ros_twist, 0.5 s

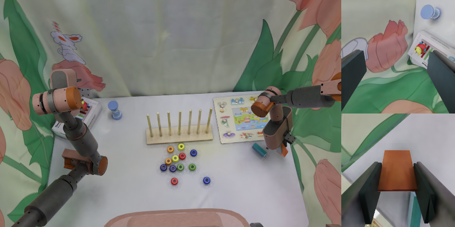R 399 -420 86, -29 -31 -91, -75 66 2, 28. L 527 297 355, 63 0 -78, -78 0 -63, 58. Camera -8 -2 1171, 47 0 -88, -4 -100 -2

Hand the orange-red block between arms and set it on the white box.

right_twist: {linear: {x: -0.042, y: 0.210, z: 0.153}, angular: {x: 0.27, y: 0.24, z: -0.41}}
right_gripper: {position: 0.000}
left_twist: {linear: {x: 0.000, y: 0.000, z: 0.000}, angular: {x: 0.00, y: 0.00, z: 0.00}}
left_gripper: {position: 0.058}
